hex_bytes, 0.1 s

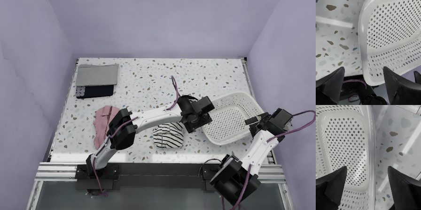R 447 841 330, 33 85 41, 36 29 -89, 72. L 206 841 360, 34 89 29, 84 -43 34, 69. Camera 970, 0 87 49, 100 0 0

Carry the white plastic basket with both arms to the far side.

7C580D8737FE80B80A2717EE7FB88B80080080033A
